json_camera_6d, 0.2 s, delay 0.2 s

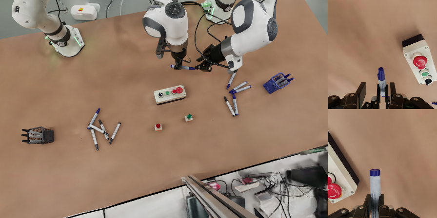R 86 -231 891, 13 30 95, 21 -94 27, 15. L 174 -229 838, -52 11 85, -24 94 -26, 40. Camera 951, 0 -27 -96
{"right": {"position": [0.086, -0.231, 0.891], "rotation": [-0.969, -0.162, 0.187, 0.209, -0.941, 0.267], "gripper": 0.015}, "left": {"position": [0.174, -0.229, 0.838], "rotation": [0.823, 0.335, 0.459, -0.236, 0.936, -0.260], "gripper": 0.040}}

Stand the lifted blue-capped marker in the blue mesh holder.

{"right": {"position": [0.093, -0.236, 0.892], "rotation": [-0.962, -0.190, 0.197, 0.239, -0.935, 0.263], "gripper": 0.000}, "left": {"position": [0.165, -0.231, 0.838], "rotation": [0.806, 0.347, 0.479, -0.245, 0.933, -0.264], "gripper": 0.040}}
